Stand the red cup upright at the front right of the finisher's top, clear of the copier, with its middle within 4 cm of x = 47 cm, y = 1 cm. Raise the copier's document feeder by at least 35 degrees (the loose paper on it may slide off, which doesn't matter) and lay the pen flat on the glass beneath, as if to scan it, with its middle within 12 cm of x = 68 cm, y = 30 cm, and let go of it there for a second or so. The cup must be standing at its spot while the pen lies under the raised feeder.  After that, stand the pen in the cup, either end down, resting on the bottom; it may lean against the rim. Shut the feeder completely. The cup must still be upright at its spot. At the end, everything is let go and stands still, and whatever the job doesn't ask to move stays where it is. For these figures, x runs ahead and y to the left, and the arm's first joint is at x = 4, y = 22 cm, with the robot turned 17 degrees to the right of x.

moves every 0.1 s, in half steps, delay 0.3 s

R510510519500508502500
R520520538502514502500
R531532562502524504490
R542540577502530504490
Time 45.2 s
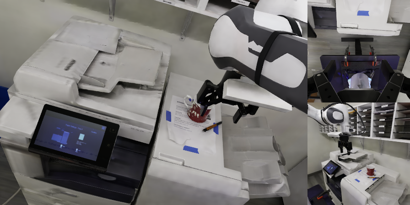C545 R569616354502600498599498489087e561533237

R547540586501534506493
R546540592501534506493
R546538596501536508493
R544538597503536508493
R532526574501528506500
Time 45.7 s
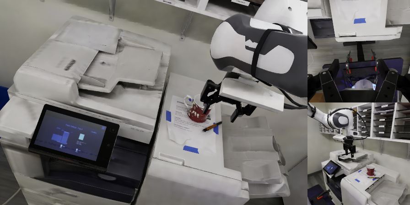C545 R575623364500600501597500475077e562530247

R532526574501528506494
R534526576501530506494
R541528587503534506495
R533522570501526506500
R536526574501526506493
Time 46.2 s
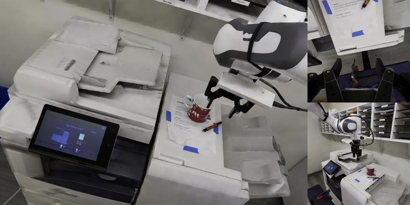C545 R581630377498600502591503459064e563528262

R538530579503530506493
R543532587503534506495
R533524570503526506500
R534528574503526506493
R536530578503530506493
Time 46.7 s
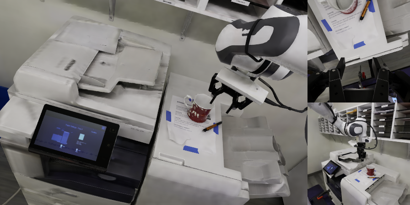C545 R587636388496600505584506445056e566529275

R543534587503534506495
R535526570501526506500
R534534572501526506495
R534540574503526506495
R534546578503528506495
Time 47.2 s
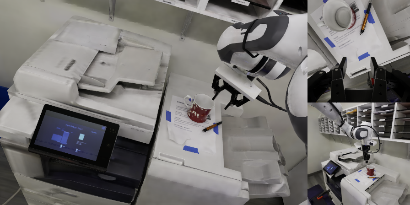C545 R593642400494600507574509434050e568532288

R530556572503526506500
R525558563502522504500
R520554553502516504500
R515544544502514504500
R514530538504512504500
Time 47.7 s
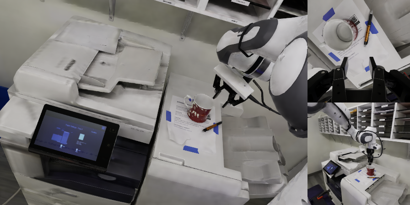C545 R598653410493599509564511424045e571537300

R511522529504510502500
R510516523502508502500
R506514519502508502500
R504514519502506502500
R504514517502506502500
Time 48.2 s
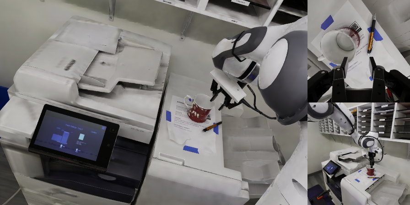C545 R599660414493599509562512422045e573541306

R502516516502506502500
R500512516502506502500
R500506516502506504500
R500500516502506504500
R500494514504504502500
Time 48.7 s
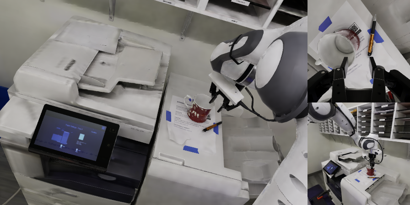C545 R599663415493599509561511422045e573542308

R500494514
R501494512
R499496510
R499498506
hold
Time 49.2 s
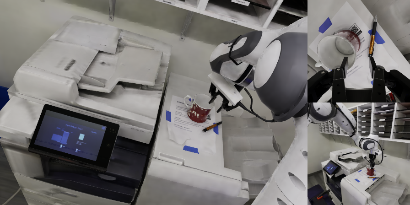C545 R599663416493599510561512421045e573543309

hold
hold
hold
hold
hold
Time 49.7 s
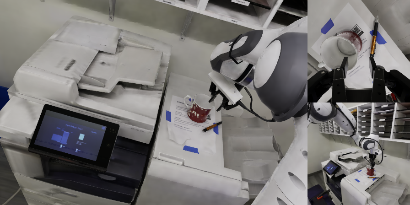C545 R599663417492599510560513421045e573543309

hold
R500514502
R498528504
R498528504
R498534504
R498532504
R498526504
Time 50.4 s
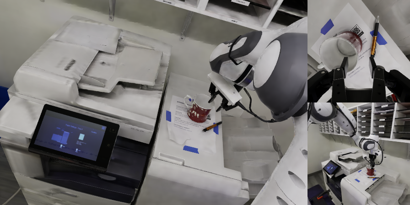C545 R599666417492599511560513421045e574544310

R498522504
R498520504
R500516504
R500516502
R500516502
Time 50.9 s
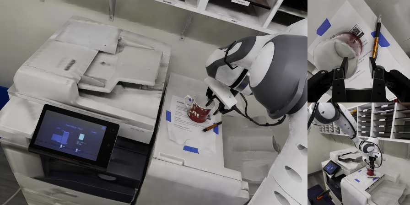C545 R599671417492599510559513421045e574546313

R500516502
R498514502
R500510502
R500506502
R500502502500498500460
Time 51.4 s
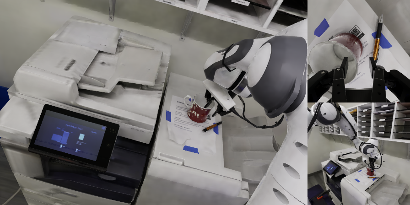C545 R598674418492599510559513420045e574547314

R500500502500498500460
R500498500500498500460
R500500500500498502467
R500500498500498502476
R500500498500498500485
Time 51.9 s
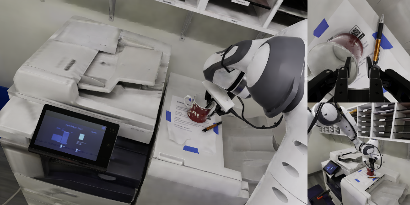C545 R598674418492599511559513420024e574547315

R500500498498498500493
R500500498498498500493
R500500498498498500493
hold
hold
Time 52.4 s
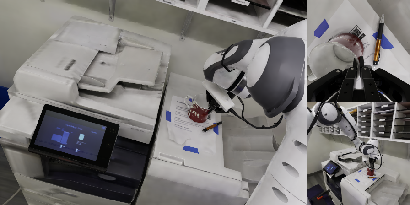C545 R598674418492599511559513420007e574548315

hold
hold
hold
hold
hold
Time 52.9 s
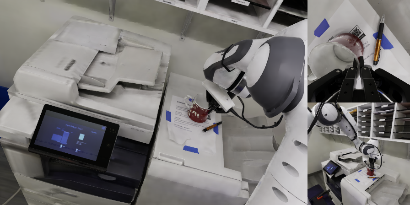C545 R598674418492599510559513421007e574548315

hold
R502476498
R502452498
R503430470
R506408444
R505420414
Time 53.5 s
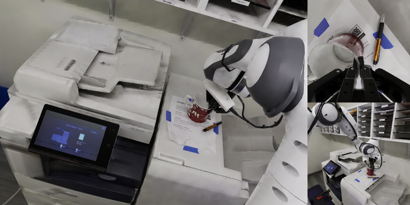C545 R598674418491599509559512421007e574547314

R504440390
R504462376
R501476398
R503480402504500496493
R505482402507500495493
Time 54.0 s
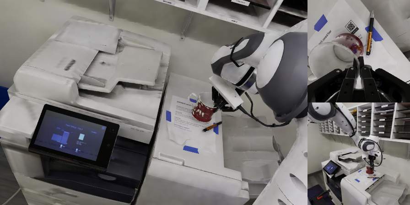C545 R599665408490599508559512420007e573541306

R506482394509500495493
R505480414509500495493
R504478410509500495493
R504478406508500497493
R506480394508500497493
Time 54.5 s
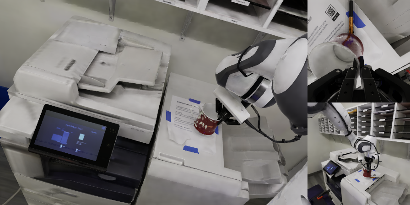C545 R600665393490599507559511420007e572535296

R505480416509500495493
R505484414509500495493
R503490416509500495493
R504492424509500495493
R505506438509500495493
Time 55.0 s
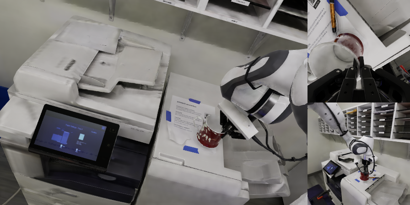C545 R601665379490599507559511420007e571532286

R505514456509500495493
R505518470509500495493
R504520480509500495493
R505518490508500497493
R505518494506502497493
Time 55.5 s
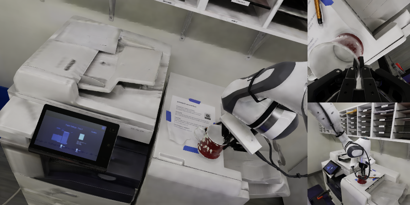C545 R601669368491599507560511420007e570530281

R504512498506502499493
R504512500506502499493
R504512502508502497493
R504510502508502497493
R504510502508502497493
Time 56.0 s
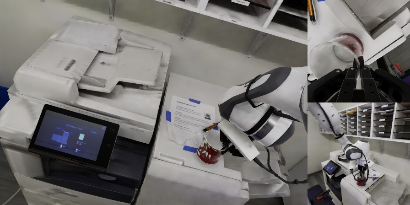C545 R601672367491599507560511421007e570531282

R502510502506502499493
R502506502506502499493
R500504502506502497493
R500504502506502497529
R500504502506502497529
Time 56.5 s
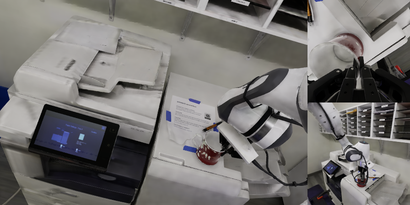C545 R601674367491599508560512421007e571531284

R500504500506502499528
R498504500506502499519
R498504498504502498511
R496502498
R496500498
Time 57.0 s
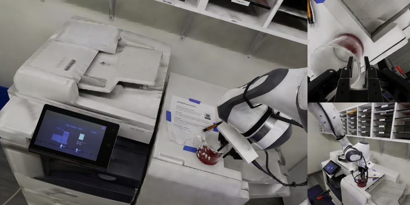C545 R602674368491599509559513421035e571531284

hold
R498496500
R500496500
R500496500
R500496500
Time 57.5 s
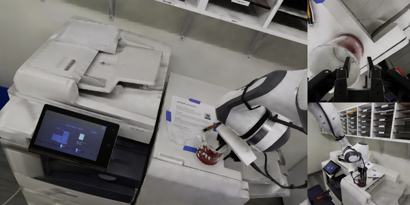C545 R602675368492599510559513421036e571531284

R500496500
R500496500
R500496500
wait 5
R500478496
R503456492
R490426495497504506500
R482406496495508510500
R463426508490514515500
R445456522488520521500
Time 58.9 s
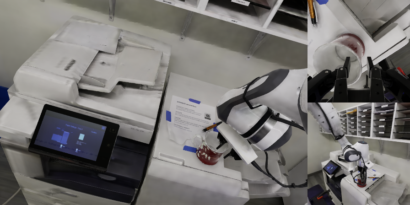C545 R601671368491599511559514420036e570530281

R449486525488518519500
R436508535485520525505
R427520544485522527505
R439522544485520525500
R434524549485522525500
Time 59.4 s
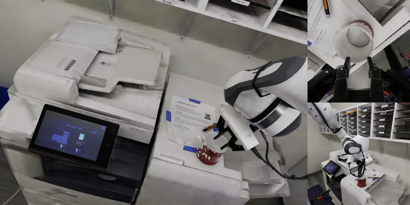C545 R591661369480598509549518415037e568529275

R430526553483524528500
R438522548485520525500
R434524551483522526505
R430524553483524528505
R438522548485522525500
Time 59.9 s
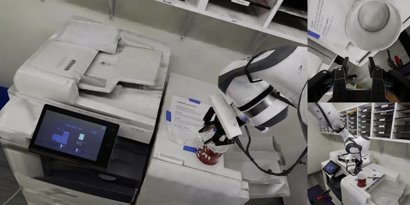C545 R577663375464593506534519408041e568530281

R434524549485522525500
R428526550483524526500
R439524546485520525500
R434526549483520526500
R428526552483522528500
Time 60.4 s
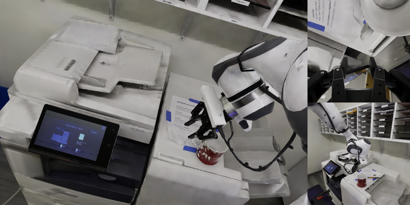C545 R564665381451587506518518403046e568533289

R438524548485520525500
R432526549483522526507
R426528550483524528507
R437526545485520525505
R432528549485522527500
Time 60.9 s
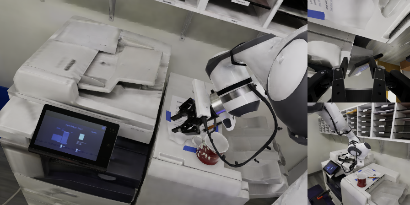C545 R551667387438578508504513401048e568535297

R432530549483522526500
R437528545483520524500
R447540538486514519500
R458546532488510515500
R467548527491508511500
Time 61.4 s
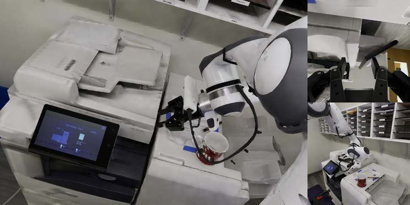C545 R538669394427568512489506401053e568539304

R473546523491506509500
R481538522493504505500
R488536519
R490536517
R492536515
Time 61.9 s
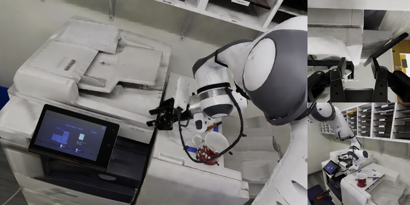C545 R532673396424563513484501401053e568543309

R492538515
R492540515
R492540515
R496536514
R498532514
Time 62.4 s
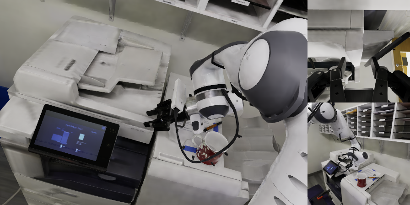C545 R530676397423562513483500401053e568544312

R502528514
R502526514
R503526512
R503526512
R501524510
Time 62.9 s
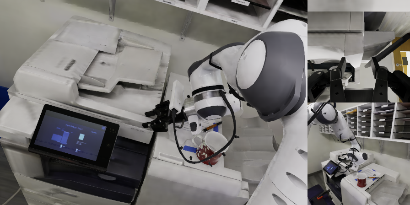C545 R529677397423562513483499401053e568546314

R501518508
R499510506
R500504502
R500504498
R502504496
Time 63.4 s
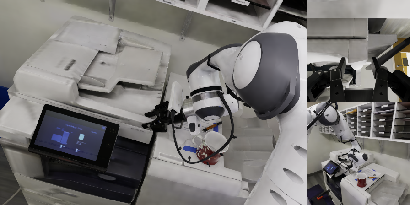C545 R529680399423563513483500401053e568547315

R502504496
R502504496
R502504496
R502504496
R502504496500500500460
R502504496500500500460
R501504494500500500460
R501506490498500500460
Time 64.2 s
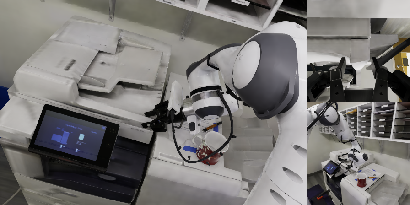C545 R529680399423563513483500401050e568547316

R502504496500500500468
R502502498500500500470
R502502498500500500470
R502502498500500500470
hold
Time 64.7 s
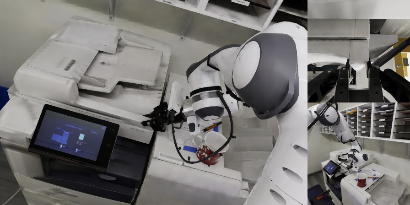C545 R529680399423563513483500401030e568547315

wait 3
R500478500
R500456502
R501418508496500504490
R503382512491500507490
R504340523480500514490
R504342523484502514490
R504354523490502515490
R505334531488504519490
R503348528490504517490
R503358528494504515490
